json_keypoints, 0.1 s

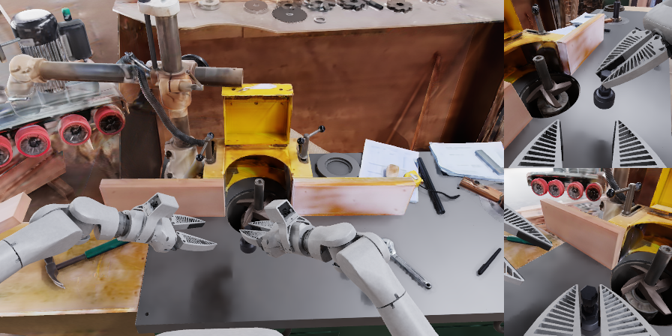R 590 -51 167, 61 55 -57, 67 -74 1, 24. L 577 65 169, 34 -71 -61, -91 -41 -3, 70. Camera -116 -17 1030, 74 -4 -67, -5 -100 1
{"right": {"points": [516.2, -116.3, 235.9, 575.0, -34.6, 167.1, 604.3, -66.9, 167.6]}, "left": {"points": [535.4, 151.2, 242.0, 535.6, 46.9, 167.6, 617.4, 83.9, 170.2]}}

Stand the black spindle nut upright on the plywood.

{"right": {"points": [516.1, -116.4, 235.8, 582.9, -43.4, 167.2, 596.3, -58.2, 167.3]}, "left": {"points": [526.2, 121.9, 224.3, 521.8, 10.0, 160.2, 609.5, 47.0, 160.1]}}
